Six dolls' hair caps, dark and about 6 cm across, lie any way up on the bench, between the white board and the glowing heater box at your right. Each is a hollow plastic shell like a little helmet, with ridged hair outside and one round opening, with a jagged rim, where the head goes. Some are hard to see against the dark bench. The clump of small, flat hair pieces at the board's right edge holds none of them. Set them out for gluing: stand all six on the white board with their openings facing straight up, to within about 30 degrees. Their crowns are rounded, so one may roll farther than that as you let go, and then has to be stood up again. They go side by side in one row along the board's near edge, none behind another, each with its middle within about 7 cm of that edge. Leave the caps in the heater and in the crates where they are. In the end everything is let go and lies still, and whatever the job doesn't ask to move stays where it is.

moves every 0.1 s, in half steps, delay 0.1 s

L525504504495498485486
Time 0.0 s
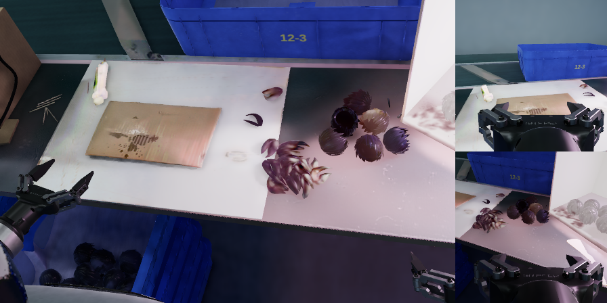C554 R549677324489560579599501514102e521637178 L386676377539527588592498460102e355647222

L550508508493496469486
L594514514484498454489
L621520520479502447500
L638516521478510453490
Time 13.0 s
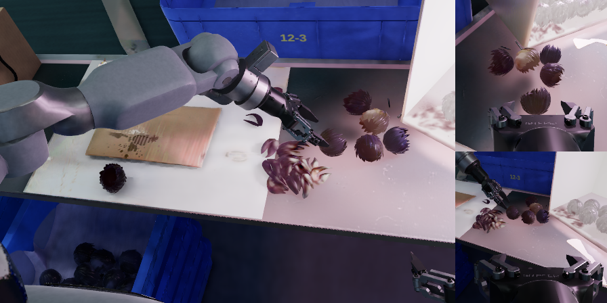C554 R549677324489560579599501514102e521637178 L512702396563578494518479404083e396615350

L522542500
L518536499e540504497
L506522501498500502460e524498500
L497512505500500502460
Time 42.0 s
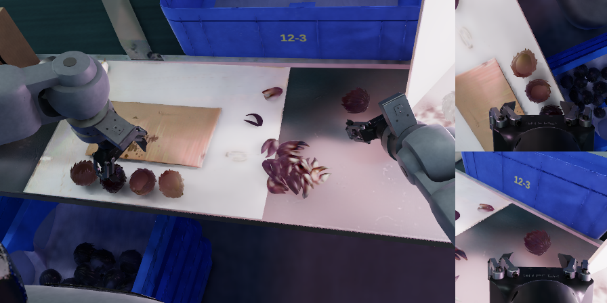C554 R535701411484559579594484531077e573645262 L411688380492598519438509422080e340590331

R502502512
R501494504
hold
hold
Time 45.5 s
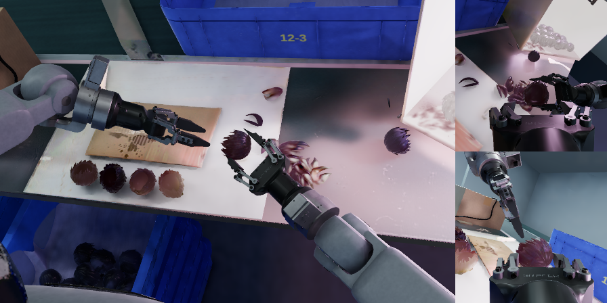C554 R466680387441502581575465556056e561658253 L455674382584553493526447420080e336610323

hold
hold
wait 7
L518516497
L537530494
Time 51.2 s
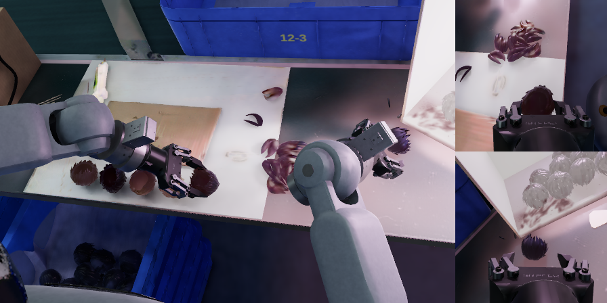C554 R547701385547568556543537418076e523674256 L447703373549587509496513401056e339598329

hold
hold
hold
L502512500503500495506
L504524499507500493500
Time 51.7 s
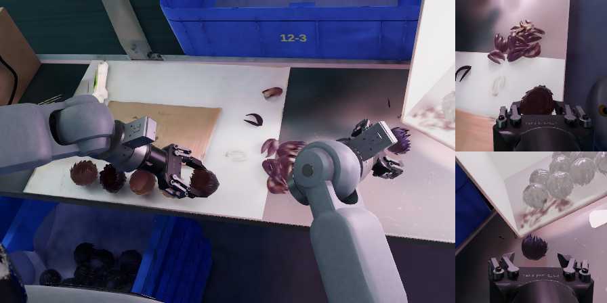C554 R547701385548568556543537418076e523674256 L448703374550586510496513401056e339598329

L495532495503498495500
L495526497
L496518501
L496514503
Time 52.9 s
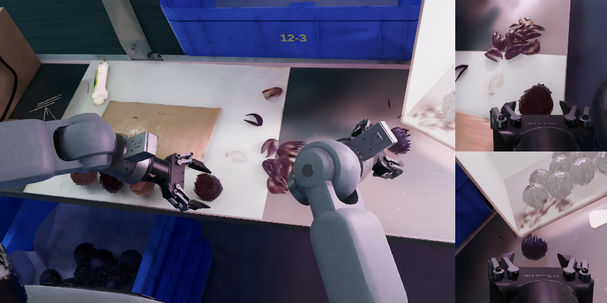C554 R547701385547568556543537418076e524674257 L448709373552584512497516401078e339601328

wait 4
R510512512
R523526525
R529536529e534492520
R531536529e538490522
R526528524
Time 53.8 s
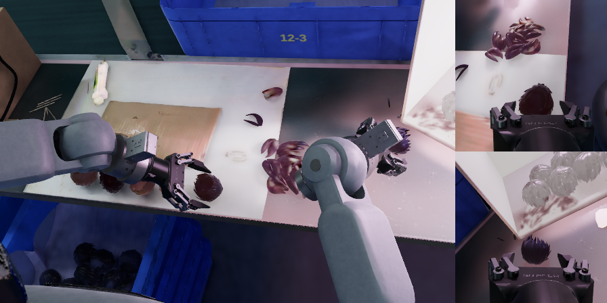C554 R551706389547568556542538418076e527673259 L448709373552584512497516401078e339601328

R520524519
R510514510500498498460
R505504503500500498460e513496504
R500500500500500500460e513496502
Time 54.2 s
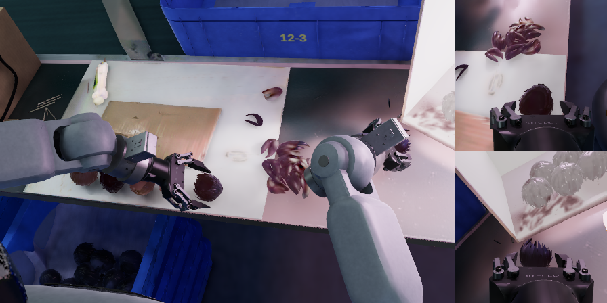C554 R554710392548568556543537418059e530672261 L448709373552584512497516401078e339601328

R500500500500500500460
R500500500500500500460
R500500500500500500460
R495466497502496498490 L483474497
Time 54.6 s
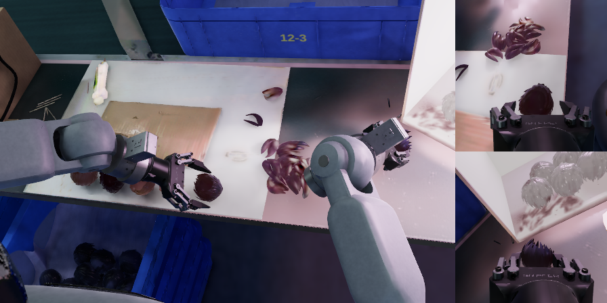C554 R554709392548568556543537418052e532671261 L448709373552584512497516401078e338600328

R490434492502494498490 L466448494
R458424493509468484490 L465424500484488489500
R432436496517444471490 L478412504467480475500
R404462484516434465490 L497414529458472469500
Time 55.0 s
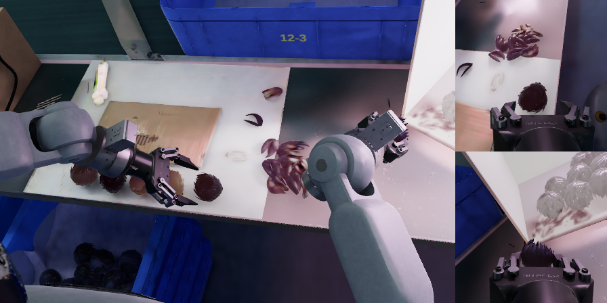C554 R549697393544561566558537427052e537670257 L443698371556582507502507400078e334597323

R392468484516432465490 L509426543454468467500
R380472486517432467490 L525436548454468467500
R380476484516434465490e564462458 L529446548452468470500
R374478485516434465490e555464476 L536456543459474475500
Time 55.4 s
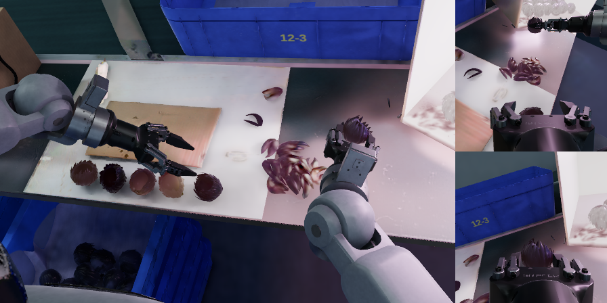C554 R526689392519542589592524468052e553663244 L447682376574567495520470407078e333597323

R371484484517434467490 L535462541466476478500
R374484485516434465490 L533472529475482482500
R374482489518434464490 L530482519484488489500
R377482491519434466490e533476539 L518490509493494495500
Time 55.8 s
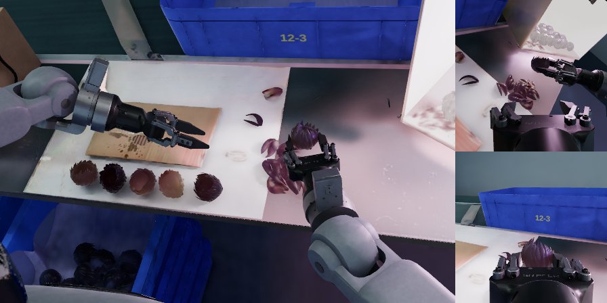C554 R498685390483530594598500517052e563655244 L455675382584553492526446420079e337601326

R381486492517436467490e520482547 L505496507
R400490495515446469490 L499500504
R414490497516452473490
R441494498511464482490
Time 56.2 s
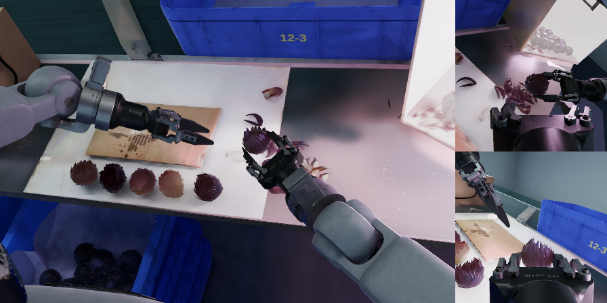C554 R473682388450527583579475556052e568651253 L457674382585552492527445421079e338601327

R464496500506476487490
R484498501503488493490 Le503488506
R494498503 Le503488506
R500500500
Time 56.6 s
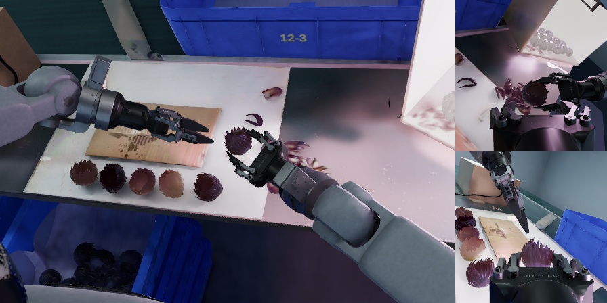C554 R466681387441528576568467566052e569650260 L456674383585552493527445421079e338600327

hold
hold
hold
hold
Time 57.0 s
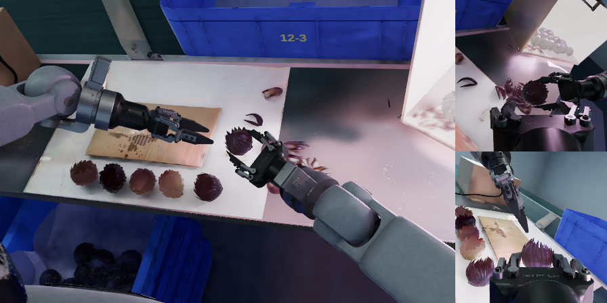C554 R466681387441528575568467566052e569650260 L456674383585552493527445421079e338600327

hold
hold
hold
L521514502
L541526503
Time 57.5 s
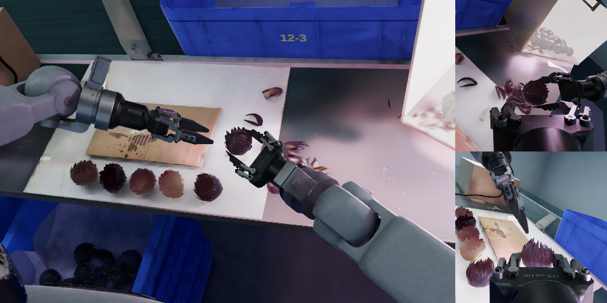C554 R466681387441528575568467566052e569649260 L457675383585552493527445421079e339600328

L552534497
L550532497
L542526497
L536520496
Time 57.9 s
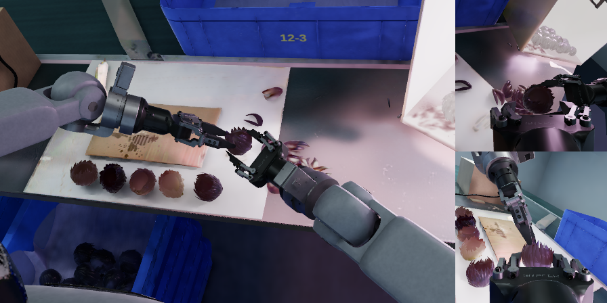C554 R466681387441528575568467566052e569649260 L467681383585552493527445421079e344604332

L518510499500500500460
L506502499500500498460
L498498502500500498460
L500496500500500500460
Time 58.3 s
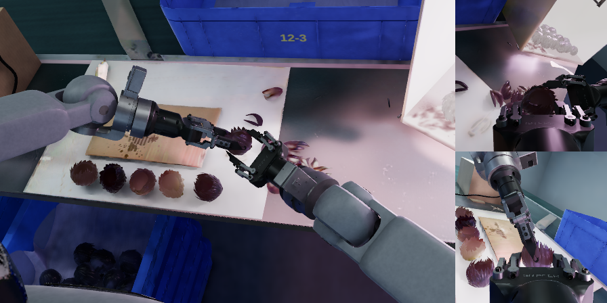C554 R466681387441528575568467566052e569649260 L470683383585552493527445421053e346605334

L502496500500500500460
L502498500500500500460
R500502502500502500530
R500502500500500500530
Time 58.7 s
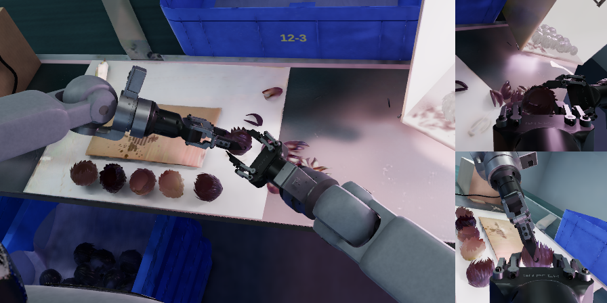C554 R466681387441528575568467566052e569649260 L470683383585552493527445421053e346605334

R500502500500500500526
R500502500500500500510
hold
hold
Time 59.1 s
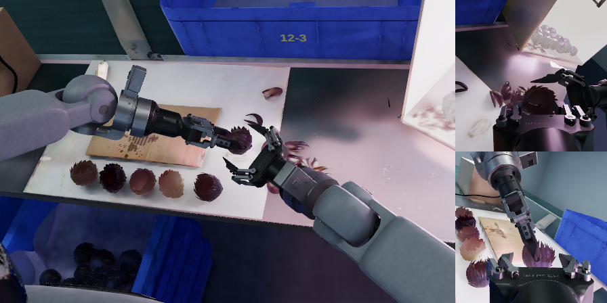C554 R466681387441528575568467566080e570649259 L470683383585552493527445421053e346605334

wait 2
R520490472
R541482446
R574478424491514506500
R593476417482526511500
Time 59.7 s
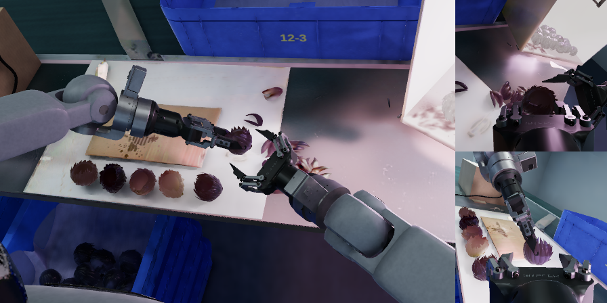C554 R472679381442528577570468564080e574644253 L470683383585552493527445421053e346605334

R600480410481526505500 L485510486506508511490
R607482414484522499500e553394410 L471520475514516524490e495462505
R609486416487514494500e554366426 L475530464530526533490e500452510
R612488420488510490500 L484538454539534540490
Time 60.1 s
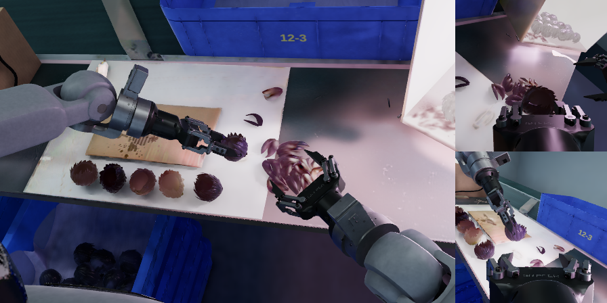C554 R494676365455536582581478554080e585625236 L467686380578562491527455415053e346601335

R589494438492504487500 L499542447543538537490
R559496455494498489500 L508544450548540532490
R545500466495496493500 L507548456545536523490
R546500472497496492500 L509544460537532516490
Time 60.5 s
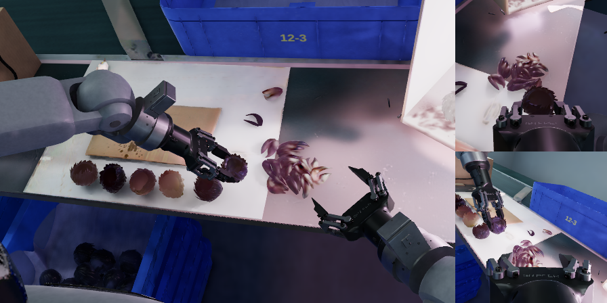C554 R510674354460543581581476553080e593598232 L465695373558582498510491401053e349595338

R542502474497496492500 L504544477524520510490e519492515
R542506472497494492500 L506542487515512504490e519498513
R540506475497494492500 L496528499507504503490
R541508477495494493500 L496512499
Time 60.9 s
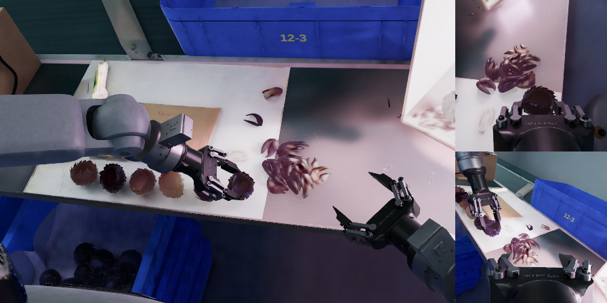C554 R518674349459545579578473556080e594582236 L467703368553585505497507400053e353594340

R548506471495490493500 L499502504
R559508467497486492500 L499500504
R571516465496480490500 L499500504
R577520464494476491500e488446524 Le507486505
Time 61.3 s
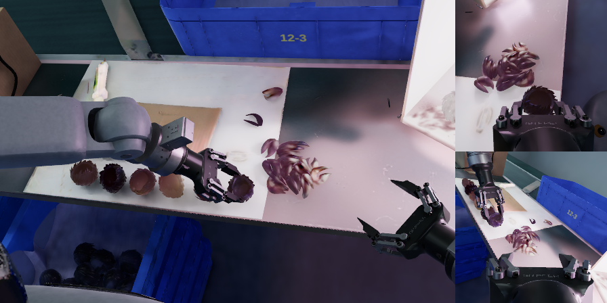C554 R526675343453548574571471564080e593569239 L466703368553585505497507400053e353594341

R570526480496480490500e496480513 Le507484507
R554530493497484492500
R524516500500492498500
R511504504
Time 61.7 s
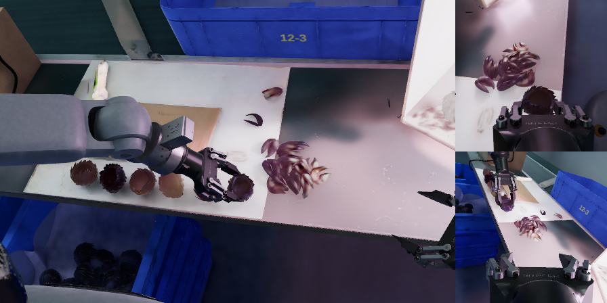C554 R537679339446552566561470574080e592565241 L466703369553585505497507400053e354593341

hold
hold
hold
hold
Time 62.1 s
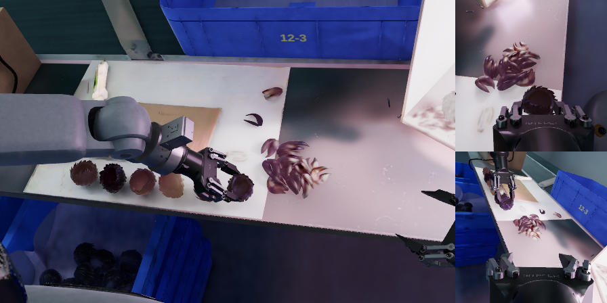C554 R538680339446552566561470574080e592565241 L466703369553585505497507400053e354592341

hold
L498512500500500500506
L498524500498500498500
L496530501
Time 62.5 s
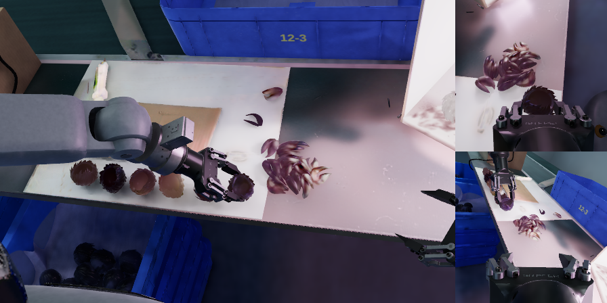C554 R537680339446552566561470574080e592565241 L466705369553585505497507400053e354593341

L496526501
L498518500
L498514498
L498508500498500500523
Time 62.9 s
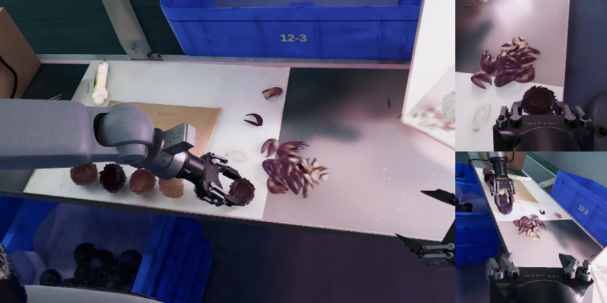C554 R537679339446552566561470574080e592565241 L466709369553584504497506400053e355595342

L498506498498500502523
L498504498500500502518
L500502498500502500506
L499500496
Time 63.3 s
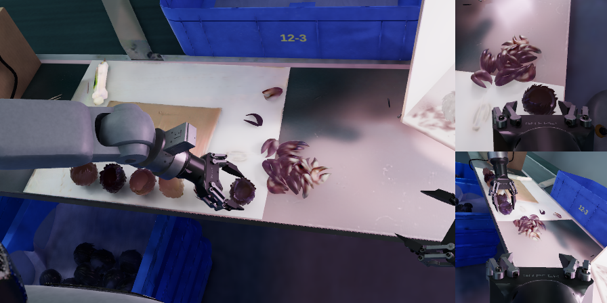C554 R537679339446552566561470574080e592565241 L466709369553585504497506400075e356595342

hold
hold
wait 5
L487474498
L475446498
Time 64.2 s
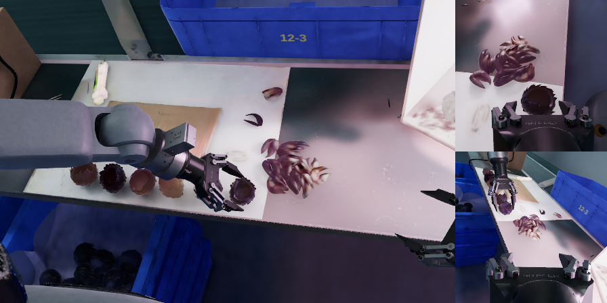C554 R537680339446552566561470574080e592565241 L465709369553585503497506400075e355594342

L472426501
L473422497
L479434496
L485448496
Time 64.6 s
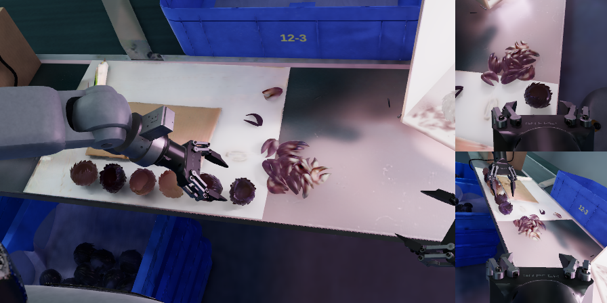C554 R537680339446552566561470574080e592565241 L459696369553585503497506400075e348588337

L495472495
L500488500
L504498497
hold
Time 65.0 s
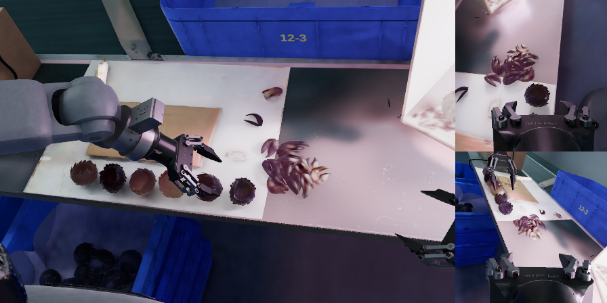C554 R537680339446552566561470574080e592565241 L457691369553585503497506400075e345585335

hold
hold
hold
hold
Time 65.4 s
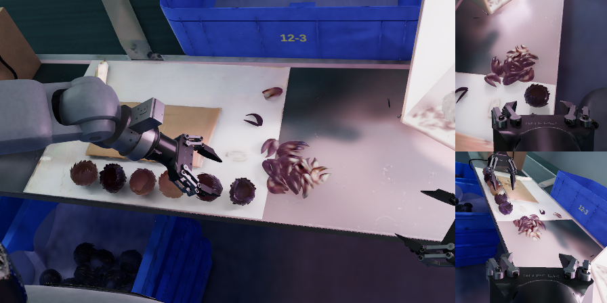C554 R537680339446552566561470574080e592565241 L458691369553585503496506400075e345585335

hold
hold
hold
hold
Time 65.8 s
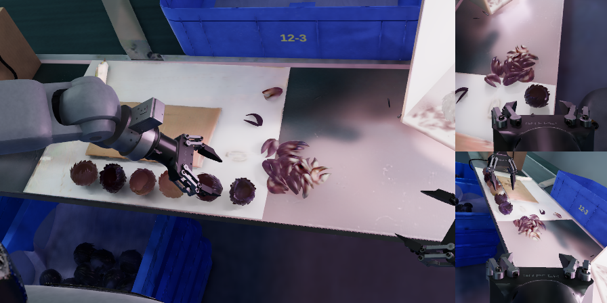C554 R537680339446552566561470574080e592565241 L458691369553585503497506400075e345585335

hold
hold
hold
hold
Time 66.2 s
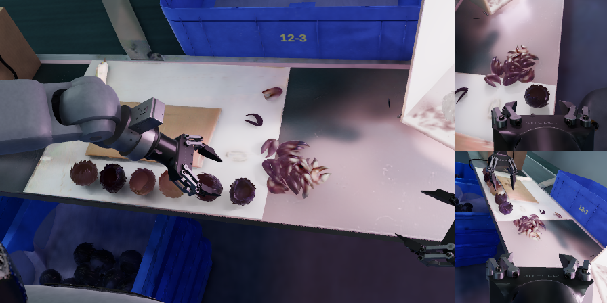C554 R537680339446552566561470574080e592565241 L458691369553585503497506400075e345585335

done
